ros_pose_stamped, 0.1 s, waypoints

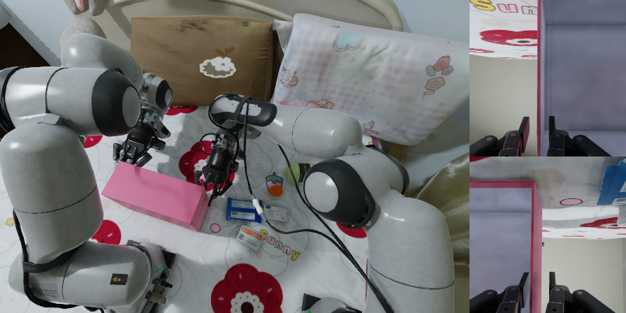R 240 159 115, -98 6 -20, -5 -100 -2, 27. L 251 446 155, -100 5 -6, -5 -100 -2, 27. Camera 104 23 867, 39 10 -92, 26 -97 0
right_pose: {position: {x: 0.2401, y: 0.1587, z: 0.1152}, orientation: {x: -0.775, y: 0.015, z: 0.632, w: 0.024}}
right_gripper: {position: 0.0271}
left_pose: {position: {x: 0.2507, y: 0.4461, z: 0.1550}, orientation: {x: -0.728, y: 0.010, z: 0.685, w: 0.024}}
left_gripper: {position: 0.0265}

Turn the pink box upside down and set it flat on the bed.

right_pose: {position: {x: 0.2716, y: 0.1569, z: 0.1152}, orientation: {x: -0.814, y: 0.026, z: 0.580, w: 0.022}}
right_gripper: {position: 0.0267}
left_pose: {position: {x: 0.2823, y: 0.4443, z: 0.1550}, orientation: {x: -0.768, y: 0.005, z: 0.640, w: 0.016}}
left_gripper: {position: 0.0267}
